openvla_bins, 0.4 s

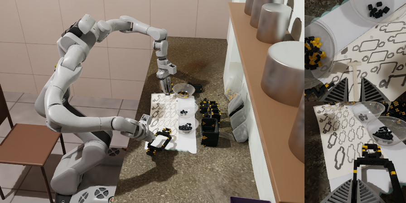R 6 205 1817, 34 25 91, 89 24 -39, 6. L 101 -72 2214, 14 87 46, -62 44 -64, 25. Camera 1262, 0 -83 -56

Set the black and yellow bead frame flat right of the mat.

132 152 97 128 144 139 0 128 128 128 128 128 128 53
